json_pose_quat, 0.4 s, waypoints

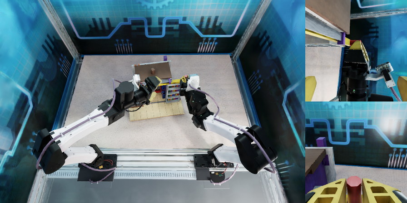R 366 -160 250, 99 14 1, 14 -99 1, 14. L 280 -10 290, 59 -77 -24, 7 -25 97, 91. Camera -152 -7 942, 48 2 -88, 0 -100 -2
{"right": {"position": [0.366, -0.160, 0.250], "rotation": [0.044, -0.700, -0.053, -0.710], "gripper": 0.014}, "left": {"position": [0.280, -0.010, 0.290], "rotation": [0.571, 0.758, 0.219, 0.226], "gripper": 0.091}}

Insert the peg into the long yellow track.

{"right": {"gripper": 0.029}, "left": {"rotation": [0.575, 0.757, 0.217, 0.225], "gripper": 0.092}}
